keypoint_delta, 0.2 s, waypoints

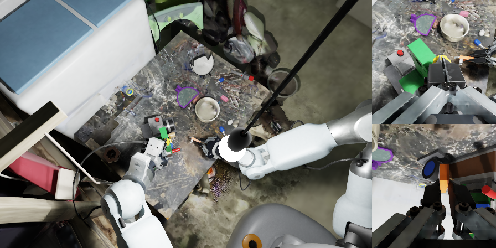R 48 976 262, -61 66 44, -48 15 -87, 9. L -72 796 214, 28 67 69, 93 1 -38, 0. Camera 1099, 0 94 33, 100 0 0

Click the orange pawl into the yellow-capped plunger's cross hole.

R478482481511502507515498526 L500500500500500500500499500
